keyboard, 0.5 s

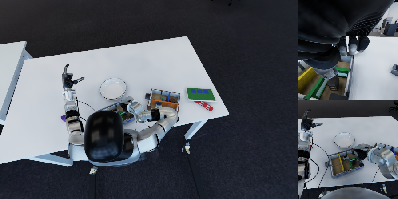R -147 750 366, -15 98 -10, 58 0 -81, 27, tips -12 -77 134, -12 -117 132, 0 -81 80, 14 -82 76, 29 -85 72. L -431 634 551, 60 3 80, -70 -46 54, 88, tips -18 37 135, -21 148 127, 0 80 79, 14 84 74, 31 84 74. Camera 831, 0 87 50, 100 0 0

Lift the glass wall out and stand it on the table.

R> d1 f6 w5 k4 e6 j2 z3
